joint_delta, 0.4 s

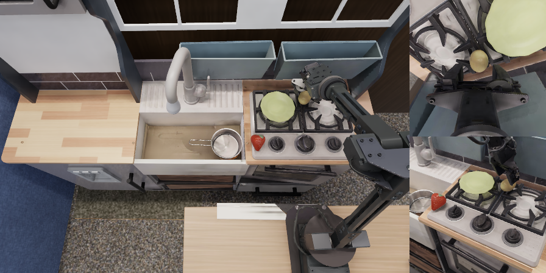R joints 4 18 15 -18 41 42, 378 -10 65, 27 -21 -94, 47 88 -6, 48. Camera 0 249 700, 36 4 -93, 1 -100 -3

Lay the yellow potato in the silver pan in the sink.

R502505500503506503501
